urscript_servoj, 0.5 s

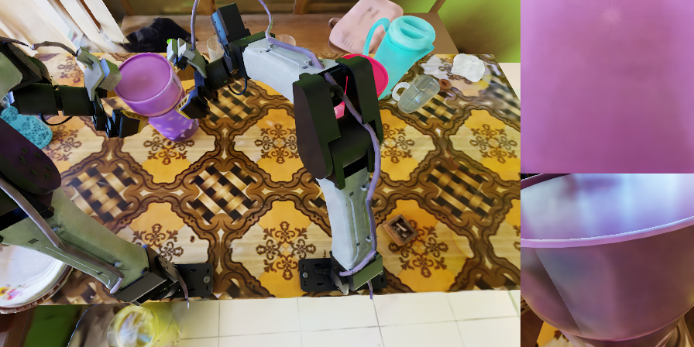R joints 27 132 107 -28 -62 -46, 414 172 153, -14 92 -37, 99 14 -3, 94. L joints 31 115 91 -72 56 96, 382 268 151, 38 -74 -55, -89 -46 1, 94. Camera 30 3 574, 37 -4 -93, -4 -100 2
servoj([0.4693, 2.2953, 1.8724, -0.4808, -1.0789, -0.8095]) # right
rq_move(0) # right
servoj([0.5441, 2.0049, 1.5966, -1.2616, 0.9817, 1.6704]) # left
rq_move(0) # left

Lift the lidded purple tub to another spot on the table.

servoj([0.5324, 2.5657, 2.3024, -0.6038, -1.1192, -0.8126]) # right
servoj([0.5511, 2.1968, 1.8290, -1.3506, 1.0545, 1.7177]) # left
